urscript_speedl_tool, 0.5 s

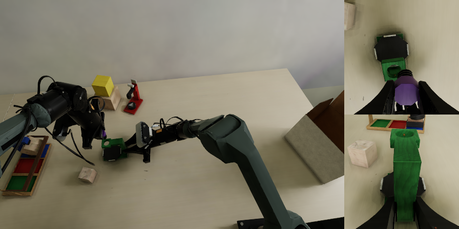R -172 687 324, -93 34 -14, -15 0 99, 22. L -238 572 323, 3 99 11, -2 -11 99, 27. Camera 723, 0 82 57, 100 0 0

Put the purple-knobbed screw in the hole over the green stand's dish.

speedl(in_tool([-0.001, 0.000, 0.000, -0.01, 0.01, 0.02]), a=5) # right
rq_move(235) # right
speedl(in_tool([0.000, 0.000, 0.001, 0.00, 0.00, 0.00]), a=5) # left
rq_move(219) # left
